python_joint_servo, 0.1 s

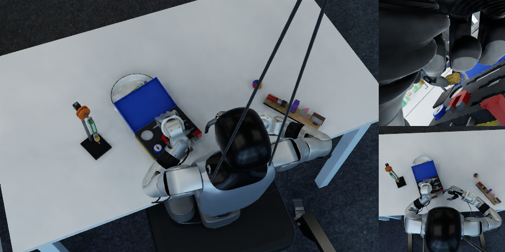R joints -10 -58 44 -15 1 -26 8, 196 -20 118, -54 80 -27, 71 60 35, 42, tips -38 68 132, -37 123 131, -32 75 77, -47 78 73, -57 80 60. L joints -18 21 -39 -29 90 56 -86, 274 78 88, -8 -42 -90, 98 14 -16, 15, tips 14 81 129, 12 110 128, 14 82 77, 29 84 75, 42 84 66. Camera -418 243 1305, 49 -14 -86, -28 -96 0
right.servo_j([-0.174, -1.019, 0.765, -0.256, 0.012, -0.449, 0.138])
right.gripper.move(0.042)
right.move_thumb(-0.038, 0.068, 0.132)
right.move_index(-0.037, 0.123, 0.131)
right.move_middle(-0.032, 0.075, 0.077)
right.move_ring(-0.047, 0.078, 0.073)
right.move_little(-0.057, 0.080, 0.060)
left.servo_j([-0.307, 0.370, -0.676, -0.500, 1.573, 0.978, -1.496])
left.gripper.move(0.015)
left.move_thumb(0.014, 0.081, 0.129)
left.move_index(0.012, 0.110, 0.128)
left.move_middle(0.014, 0.082, 0.077)
left.move_ring(0.029, 0.084, 0.075)
left.move_little(0.042, 0.084, 0.066)

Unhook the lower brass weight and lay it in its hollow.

right.gripper.move(0.045)
right.move_index(-0.037, 0.122, 0.130)
left.servo_j([-0.280, 0.266, -0.635, -0.472, 1.526, 1.072, -1.461])
left.gripper.move(0.000)
